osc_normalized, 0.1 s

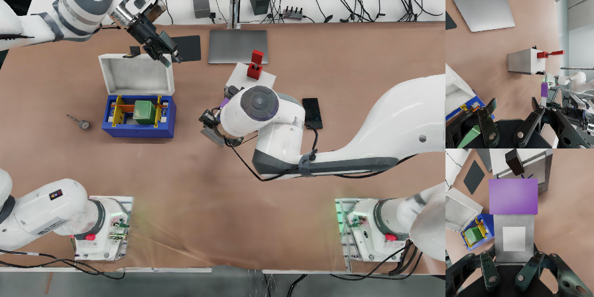R 265 71 245, 20 30 -93, -51 -78 -36, 79. L 513 214 291, -33 -59 -74, -32 -66 67, 82. Camera -16 32 933, 31 2 -95, 0 -100 -2

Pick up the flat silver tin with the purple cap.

[0.062, 0.069, 0.014, 0.046, -0.040, 0.030, 0.11, 0.001, 0.005, 0.003, -0.001, 0.005, 0.007, -0.94]
